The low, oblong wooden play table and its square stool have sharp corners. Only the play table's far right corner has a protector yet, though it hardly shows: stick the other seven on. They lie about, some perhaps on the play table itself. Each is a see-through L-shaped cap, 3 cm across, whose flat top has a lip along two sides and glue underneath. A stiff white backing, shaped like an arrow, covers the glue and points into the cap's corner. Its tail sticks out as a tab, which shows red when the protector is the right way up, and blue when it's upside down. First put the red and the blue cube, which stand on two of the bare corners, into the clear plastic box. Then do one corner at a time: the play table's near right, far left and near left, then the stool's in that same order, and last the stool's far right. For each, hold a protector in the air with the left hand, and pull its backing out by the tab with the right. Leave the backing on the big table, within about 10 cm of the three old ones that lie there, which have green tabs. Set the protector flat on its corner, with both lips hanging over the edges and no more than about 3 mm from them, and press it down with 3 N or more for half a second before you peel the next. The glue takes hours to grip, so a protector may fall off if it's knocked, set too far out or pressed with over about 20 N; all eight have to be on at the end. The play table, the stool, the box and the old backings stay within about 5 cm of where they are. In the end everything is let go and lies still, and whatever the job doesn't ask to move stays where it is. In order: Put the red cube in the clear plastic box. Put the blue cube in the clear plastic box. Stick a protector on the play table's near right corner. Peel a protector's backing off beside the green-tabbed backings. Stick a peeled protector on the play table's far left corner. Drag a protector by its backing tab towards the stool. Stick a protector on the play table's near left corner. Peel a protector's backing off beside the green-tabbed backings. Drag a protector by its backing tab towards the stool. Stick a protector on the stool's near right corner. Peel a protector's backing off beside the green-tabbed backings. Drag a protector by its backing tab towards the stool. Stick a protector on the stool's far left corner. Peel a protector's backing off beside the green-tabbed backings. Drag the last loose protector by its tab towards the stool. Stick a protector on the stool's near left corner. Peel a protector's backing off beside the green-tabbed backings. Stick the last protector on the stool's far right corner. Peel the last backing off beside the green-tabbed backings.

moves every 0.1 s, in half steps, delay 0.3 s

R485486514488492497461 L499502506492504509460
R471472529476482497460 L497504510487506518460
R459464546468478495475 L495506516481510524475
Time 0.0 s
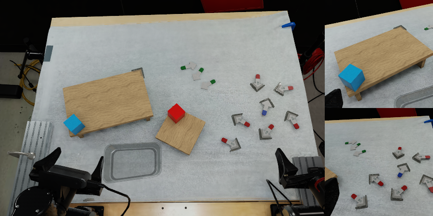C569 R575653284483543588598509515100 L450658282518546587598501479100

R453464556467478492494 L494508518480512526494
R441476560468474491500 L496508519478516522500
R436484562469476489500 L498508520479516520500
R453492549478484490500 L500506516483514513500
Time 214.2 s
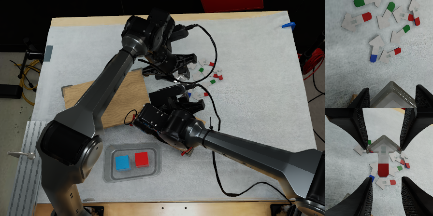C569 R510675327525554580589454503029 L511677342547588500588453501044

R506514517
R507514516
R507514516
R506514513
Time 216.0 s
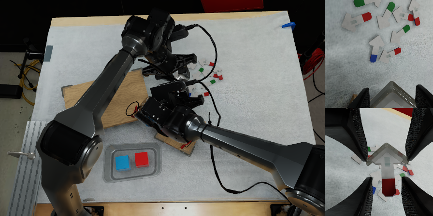C569 R511679333527551582589454499029 L511677342547588500588453501044

R503498499500500500486
R503496499500500500490
R503496499502500501490
R502496501502500501490
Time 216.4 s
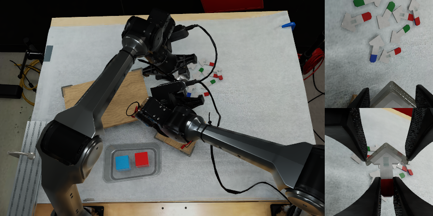C569 R511679333527551582589454499011 L511678342547588500588453501044

R502496492
R501494482
R500496468
R502496457
R500496442 L495498504
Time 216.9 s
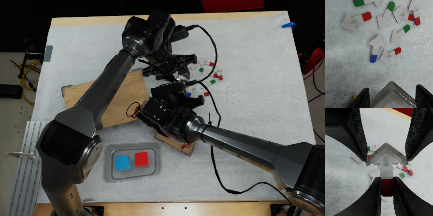C569 R511679333527551582589454499011 L511678342547588500588453501044

R497494431 L494496510
R522496439495488501490 L483496509507506504490
R553496454491482504490 L475498499508516507490
R560496473490480506490 L476498490507522509490
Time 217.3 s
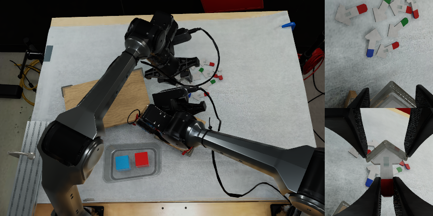C569 R512679328528550582588453498011 L512678340548588497588452500044

R563498488489476510490 L476498481506526510490
R566498499488470512490 L475498476506526510490
R563498503488470509490 L475498476506526510490
R563496512488466509490 L477502472506526510490
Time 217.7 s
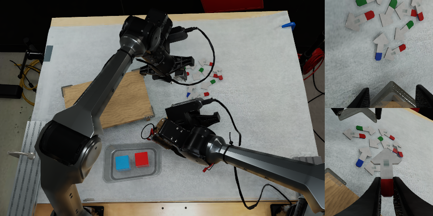C569 R521679320522553582588453507011 L508678341545589498589455493044

R563496516488466509490 L477508468505528512490
R560498517489466510490 L479510464502526513490
R552500531489464510490 L486512461502526513490
R546500544489462510490 L492512458504528514490
